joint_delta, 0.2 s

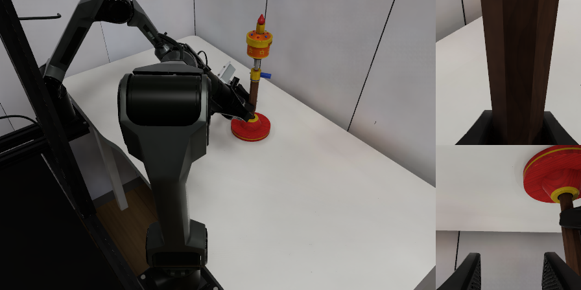R joints 51 86 -54 -44 45 -105, 292 -108 203, 62 3 -78, -4 100 1, 33. L joints -25 132 -65 43 -48 -20, 443 -10 93, 54 -79 -30, -82 -57 1, 22. Camera -134 -582 702, 45 57 -69, 78 -62 0

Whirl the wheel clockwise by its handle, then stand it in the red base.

R500500500500500500501 L500506498494495510489
